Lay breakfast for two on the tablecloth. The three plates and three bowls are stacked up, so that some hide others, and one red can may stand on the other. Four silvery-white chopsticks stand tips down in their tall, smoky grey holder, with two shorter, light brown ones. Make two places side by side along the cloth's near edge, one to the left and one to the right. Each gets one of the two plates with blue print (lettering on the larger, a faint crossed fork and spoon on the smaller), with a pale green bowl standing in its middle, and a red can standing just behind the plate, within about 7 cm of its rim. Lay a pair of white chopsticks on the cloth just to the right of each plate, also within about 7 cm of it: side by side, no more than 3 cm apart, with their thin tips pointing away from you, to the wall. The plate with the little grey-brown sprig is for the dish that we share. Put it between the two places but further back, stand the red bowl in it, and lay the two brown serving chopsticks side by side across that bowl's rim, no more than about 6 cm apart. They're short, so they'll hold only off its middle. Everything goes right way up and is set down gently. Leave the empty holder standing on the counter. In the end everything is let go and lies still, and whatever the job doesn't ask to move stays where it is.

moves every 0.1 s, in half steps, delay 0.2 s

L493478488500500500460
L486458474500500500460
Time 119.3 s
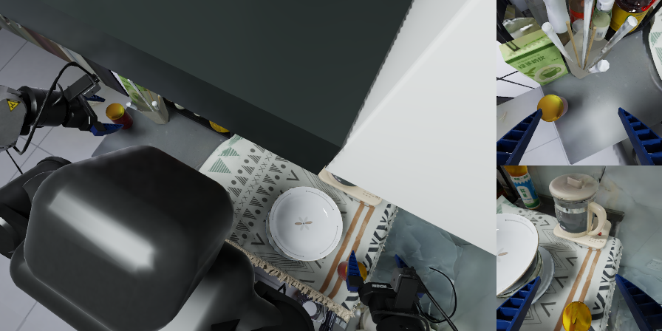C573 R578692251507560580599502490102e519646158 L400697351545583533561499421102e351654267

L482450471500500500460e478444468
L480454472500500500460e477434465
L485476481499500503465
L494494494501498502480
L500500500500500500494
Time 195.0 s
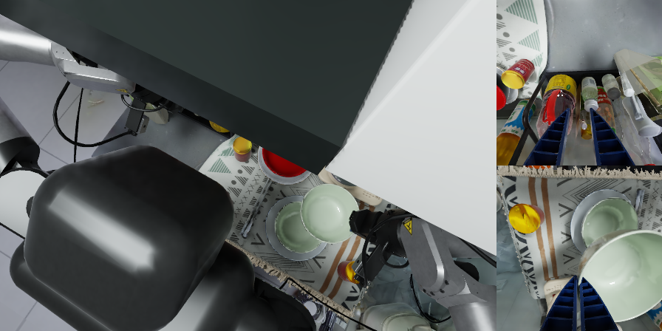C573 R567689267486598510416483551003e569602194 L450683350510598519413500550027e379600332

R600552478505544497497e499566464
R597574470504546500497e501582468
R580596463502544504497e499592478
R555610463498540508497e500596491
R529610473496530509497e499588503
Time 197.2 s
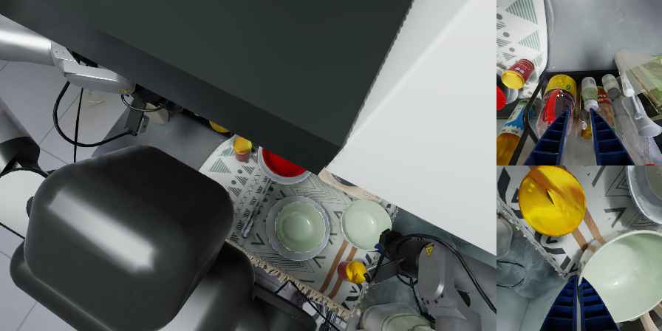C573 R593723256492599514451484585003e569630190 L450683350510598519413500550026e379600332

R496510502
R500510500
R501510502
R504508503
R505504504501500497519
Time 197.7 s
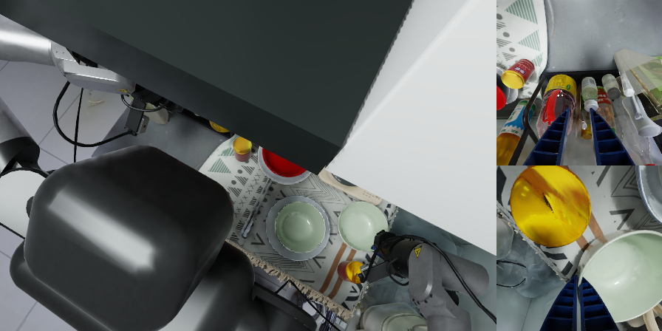C573 R592726256492599514451484586003e568632190 L450683350510598519413500550026e379600332

R504500503501500497519
R500500500500500500515
hold
hold
hold
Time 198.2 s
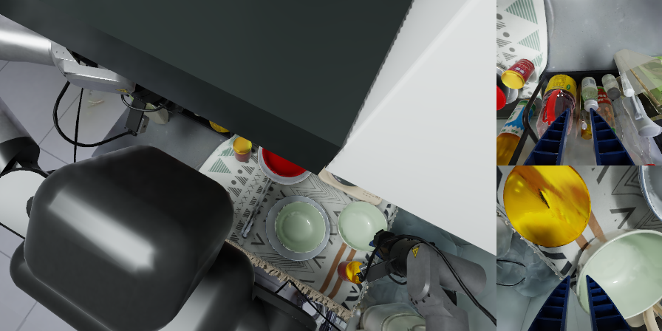C573 R592727257493599515451484585021e568632190 L450683350510598519413500550026e379600332

hold
R502478495
R502454492
R508432468
R509422445
R509418425496500497506
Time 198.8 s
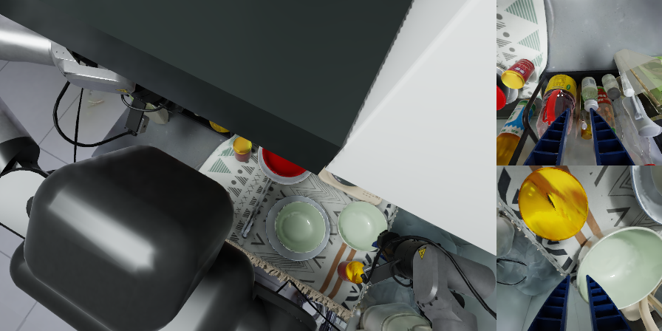C573 R592718255493599515451483585021e567627187 L450683350510598519413500550026e379600332

R509418420497500499506
R507436433500500500505
R507452453
R502474478e486488483
R502490495e495484496
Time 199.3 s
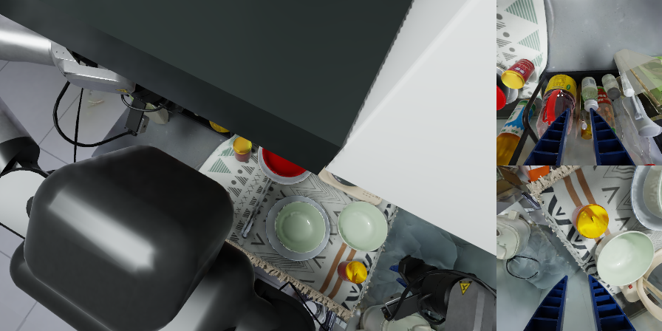C573 R595700238493599515450484585028e561618176 L450683350510598519413500550026e379600332

hold
hold
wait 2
L505502497497500499500e504500503
L519508492495498498500e517504511
L540516485490496499500e536508521
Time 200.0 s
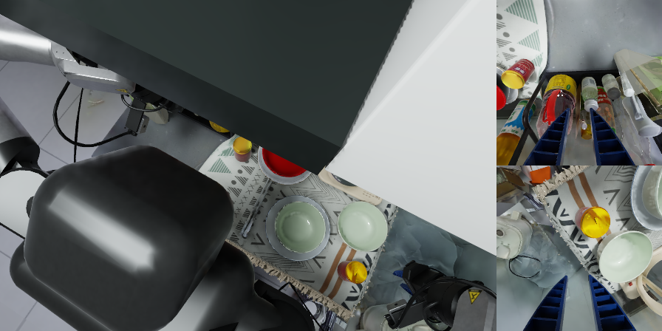C573 R595700237493599515451484585028e559617175 L451683350511598518413501549026e382600334

L561526474485494497500e556514531
L579534462481492494500e571520534
L591542449477490494500e584526537
L601550434473488496500e596536535
L607554417470488498500e607544531
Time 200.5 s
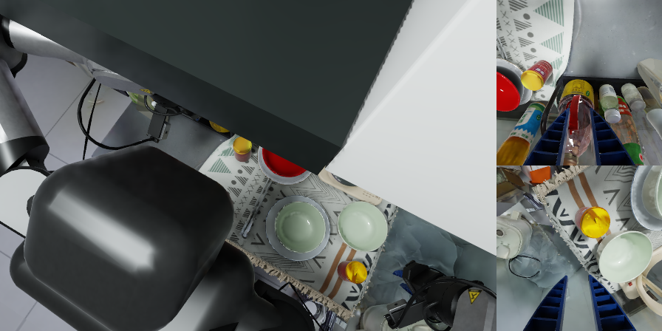C573 R595700237493599515450484585028e559616175 L467690342514599505410510543026e395604339

L613556398467486497500e613552521
L613554385465484498500e614558509
L607552370464484501500e613564498
L599548360463484504500e609566487
L589542354464486506500e603566476
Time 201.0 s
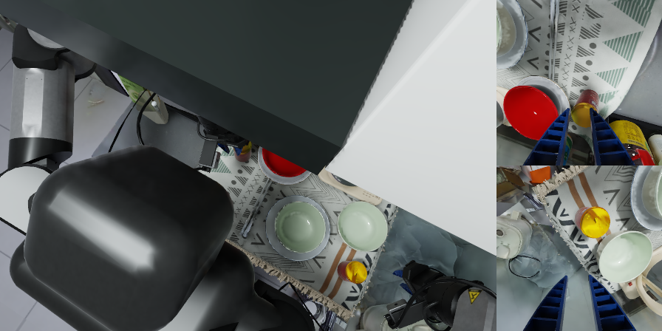C573 R595700237493599515450484585028e559616175 L495703316516596478405521524026e421617343

L580534357465486507500e592562468
L566526362468486508500e580556463
L553520376473488508500e566550462
L540512397476490506500e550540466
L529506423482492505500e536528474
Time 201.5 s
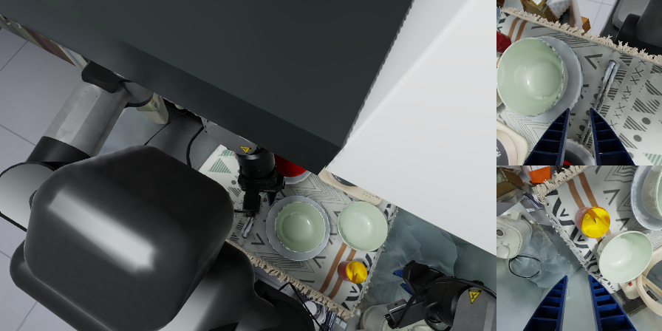C573 R595700237493599515450484585028e559616175 L514711281515587453402520505026e443630337

L516504455490496503500e523518483
L507502480e510508493
L502500495
hold
hold
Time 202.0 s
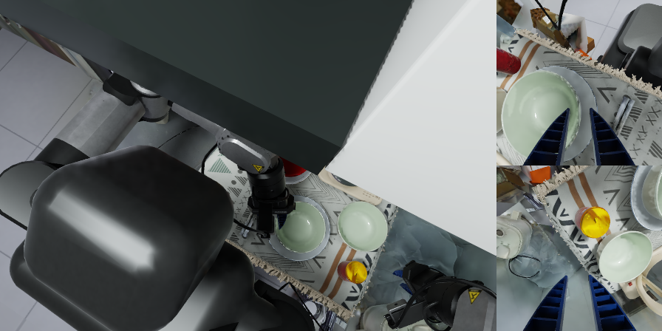C573 R595700237493599515450484585028e559616175 L518712270515583447402518500026e450636332

hold
L502512495
L502524492
L502528495
L504528498
L504530500
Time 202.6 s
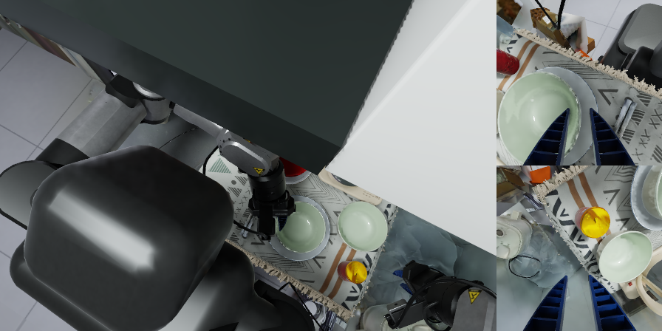C573 R595700237493599515450484585028e559616175 L519716269515583447402518500026e451637331

L503526501
L503518501
L503514501
L502508499501498502473
L500504500501498502473
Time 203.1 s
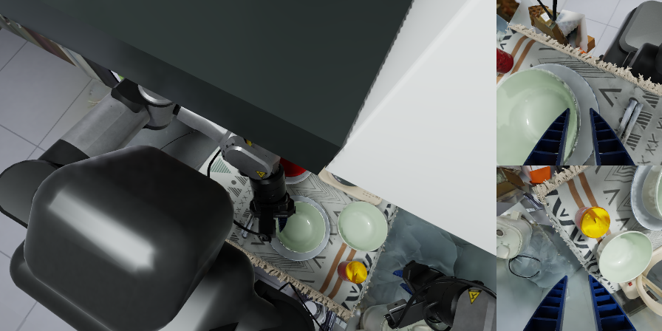C573 R595700237493599515450484585028e559616175 L519721269515583447402518500026e451640330

L501502502500500500486
hold
hold
hold
L501488502
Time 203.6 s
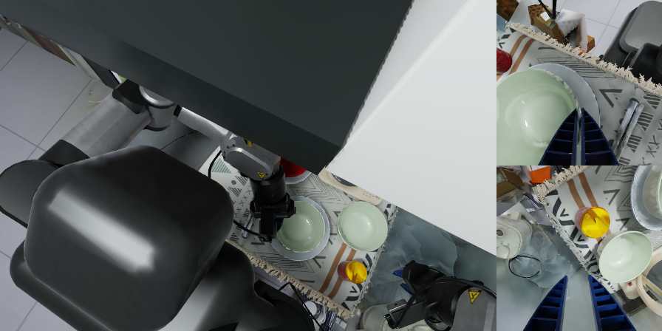C573 R595700237493599515450484585028e559616175 L519721269515583447401517500004e452640330

L501474502
L500444500
L499424498
L473418508
L443422517
L426430522
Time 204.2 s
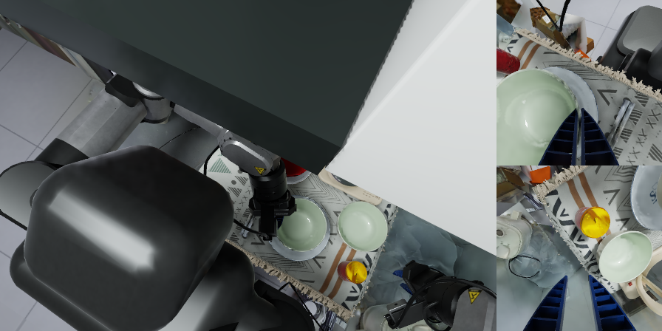C573 R595700237493599515450484585028e559616175 L515707270514584447401516499004e446632334

L423434521
L423438521
L426440522
L443452517
L458464511
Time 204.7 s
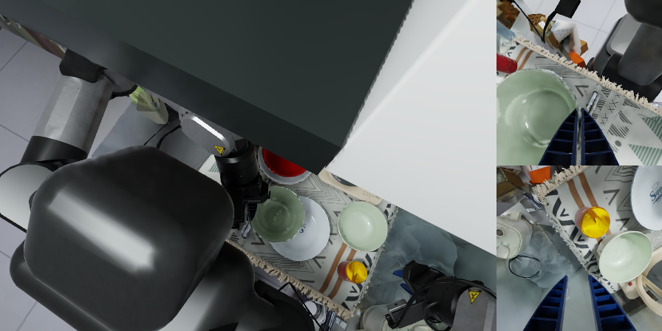C573 R595700237493599515450484585028e559616175 L495692276514584447401516499004e431622342

L481480503
L496490500
L502494499
L502496499
L502496499
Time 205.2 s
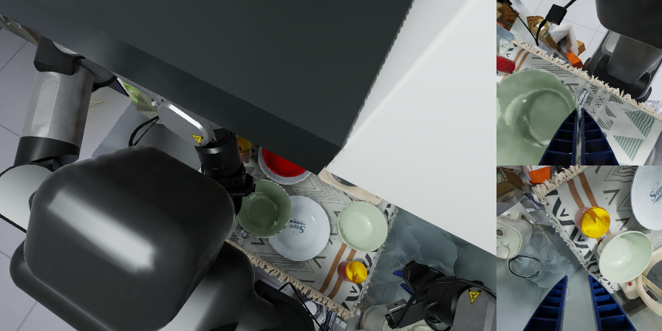C573 R595700237493599515450484585028e559616175 L492689277514584447401517499004e424619344

L502496499
L502496499
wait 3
L497502504e496498500
L488508520e483498502
L475518543503498501497e463498504
L461526562e446498504
L445532575e429498504
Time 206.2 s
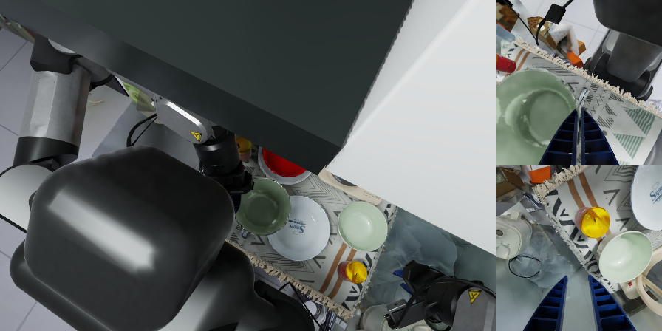C573 R595700237493599515450484585028e559616175 L489691283515584448402518500004e417618344

L431536583500494504497e418496499
L418538588500492504497e408492493
L402538585499494503497e401490485
L391538580499492503497e399488477
L382536568499490503497e399484468
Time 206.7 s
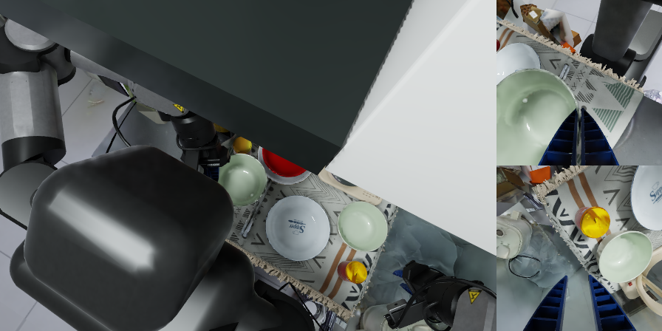C573 R595700237493599515450484585028e559616175 L469699304516584449402518498004e397616342

L378530557496490502497e404482461
L380524542496490502497e412480454
L383520531498490501497e420478452
L391514521497492499497e430478451
L404510511497492499497e443480453
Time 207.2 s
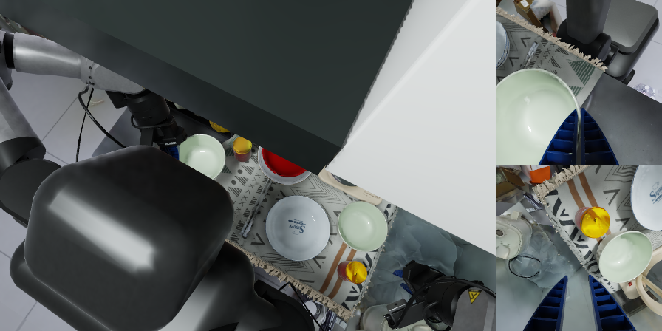C573 R595700237493599515450484585028e559616175 L442705316520584449402519493004e377612333

L421506506498492501497e456482460
L442504502498494501497e469486469
L465502498e483492482
L483502498e493496492
L494502497
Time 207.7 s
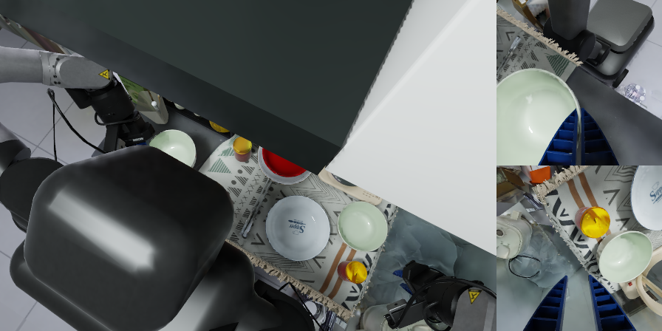C573 R595700237493599515450484585028e559616175 L425706318523583450403520488004e366608325

hold
hold
hold
R481488503
R464478506
R450466509
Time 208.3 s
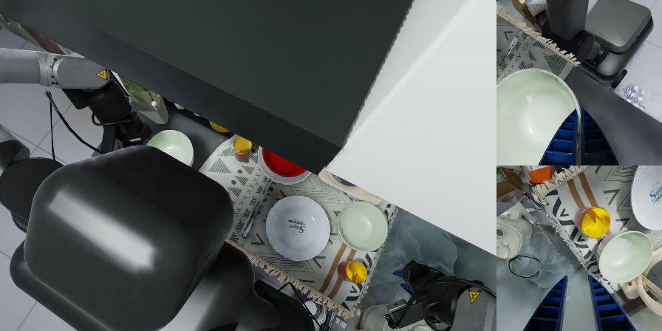C573 R593699238493599514451484586028e559616174 L425706317523583449403520488004e365608324

R441458509e482474483
R450462509e484466488
R461474503
R480486502
R493496499
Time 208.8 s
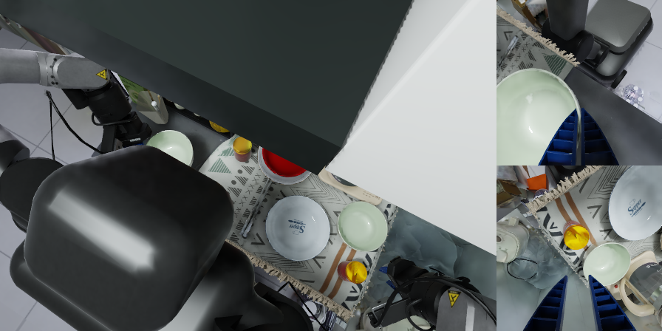C573 R581690240493599515450484585028e555613171 L425706317523583449403520488004e365608324

hold
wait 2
R496504500501500502500e500500500
R481516503505496509500e498504496
R464532508511492517500e494510494
R453546510516492521500e490516490
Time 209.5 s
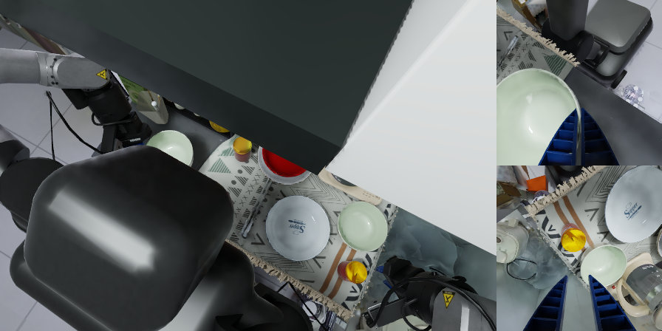C573 R577692241489598517448480583028e554614170 L425706317523583449403520488004e365608324

R442552511520492525500e489522488
R437556514524494528500e485524485
R440558514528498526500e483526484
R444558514530502522500e480528484
R449556511528508519500e477528483
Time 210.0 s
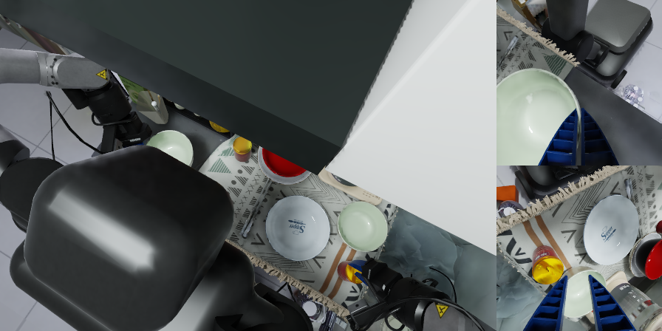C573 R564703245469589534449454573028e551618167 L425706317523583449403520488004e365608324

R456556508526510515500e478526485
R465554503522512511500e479526486
R473552496515514508500e480522488
R478544494512512505500e484518491
R486536491508510502500e487514493
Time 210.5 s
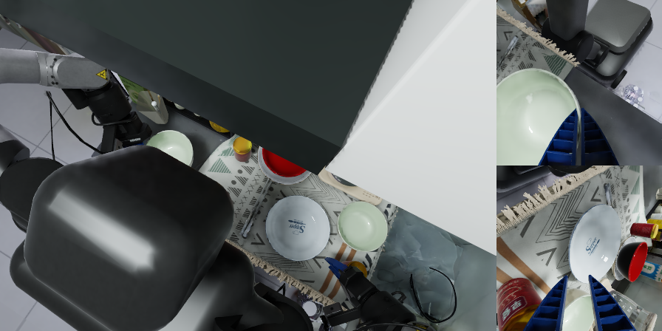C573 R554716247463575556460433563028e547624163 L425706317523583449403520488004e365608324

R493522495504508500500e491508496
R496510497e496504497
hold
hold
hold
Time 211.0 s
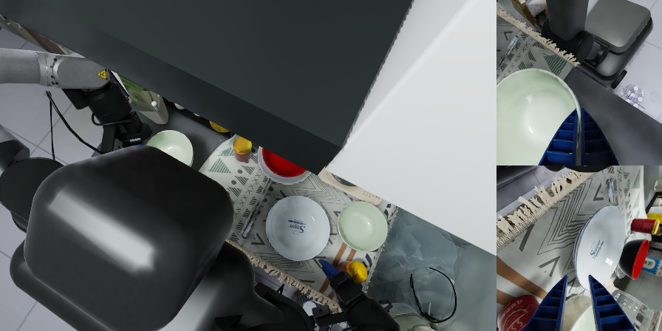C573 R552721246466572560464431562028e545626162 L425706317523583449403520488004e365608324

hold
R496510505
R494520510
R493526513499498503500
R495524512
R494522515500500500495
R493520517499500498495
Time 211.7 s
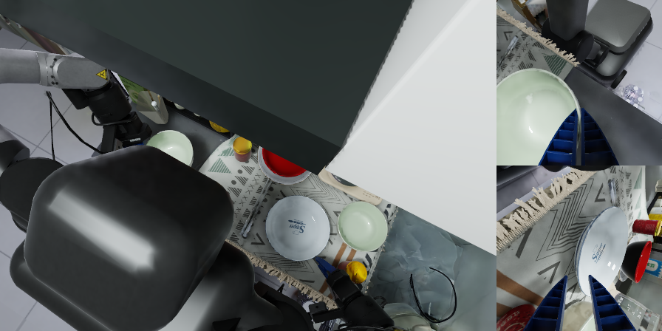C573 R550726249464572560465430562028e546629164 L425706317523583449403520488004e365608324

R493520520
R492514518
R492512515
R493512513
R496508509502498499476
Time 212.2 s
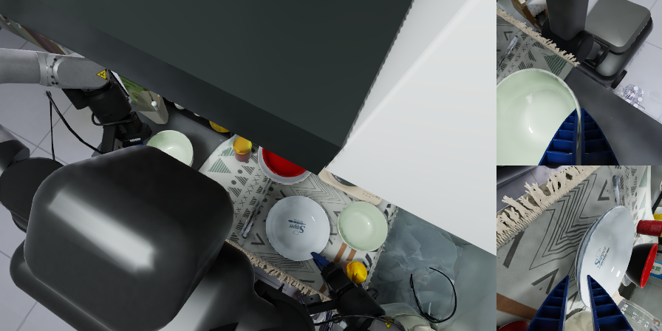C573 R548730252465572560465431563024e548632165 L425706317523583449403520488004e365608324

R500502504502500499476
R503502501500500500489
hold
hold
hold
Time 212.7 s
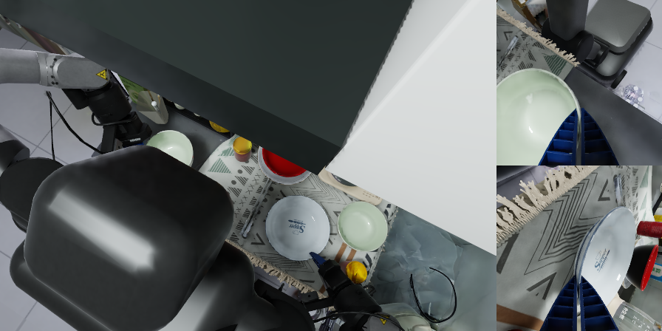C573 R547731253465572560464430562003e548633166 L425706317523583449403520488004e365608324

R504484500
R502470499
R501438502
R496416502
R496400502
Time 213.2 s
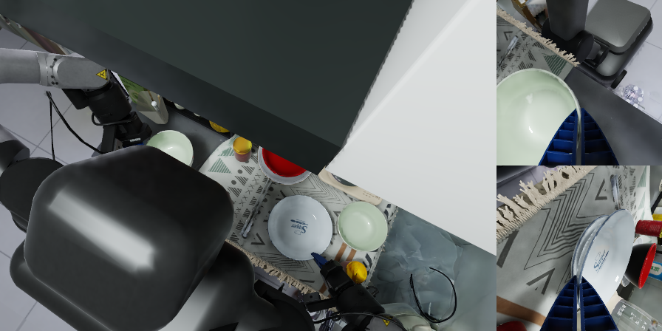C573 R548725253465572560465431563003e548628165 L425706317523583449403520488004e365608324

R495396498
R497414499
R498434501
R498466501
R498486501
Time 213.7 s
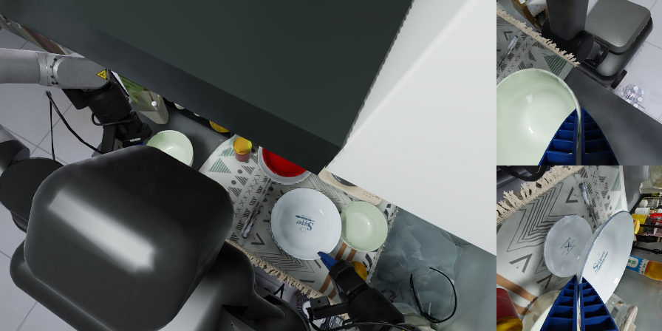C573 R548703253465572560464431563003e545614162 L425706317523583449403520488004e365608324

R498496501
R497496504
R497498504
R496498502
hold
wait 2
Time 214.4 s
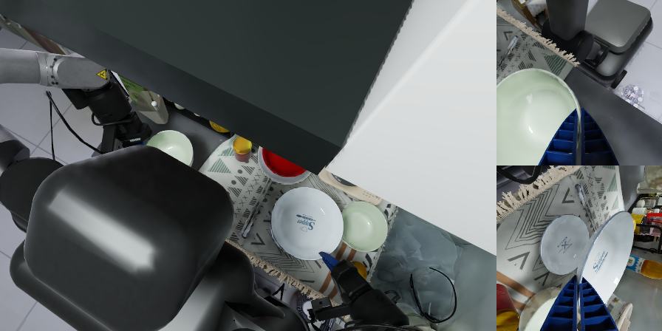C573 R547702253465572560464431562003e544614162 L425706317523583449403520488004e365608324

hold
R477506503503490501498e502516499
R423520512511466503498e504554500
R376526519519448506498e510584506
R392518522519454506498e510572510
R449506514511478503498e507536508
R489502506
